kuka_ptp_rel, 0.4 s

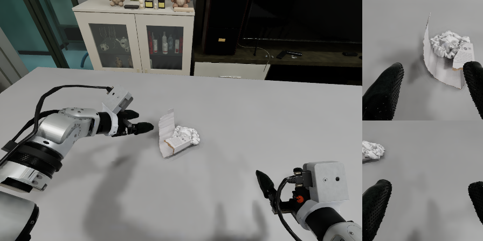R joints 26 -21 -16 -56 33 58 -1, 260 -182 119, 93 12 -35, 13 -99 0, 77. L joints -40 45 -25 22 -34 34 -41, 404 140 117, 61 -63 -48, -70 -71 5, 58. Camera 68 32 451, 72 0 -70, 4 -100 3

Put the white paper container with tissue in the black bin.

R: GRIP(77.7)
L: PTP_REL {A1 0.03, A2 -0.28, A3 -0.12, A4 0.16, A5 0.02, A6 -0.16, A7 0.49}
L: GRIP(56.9)
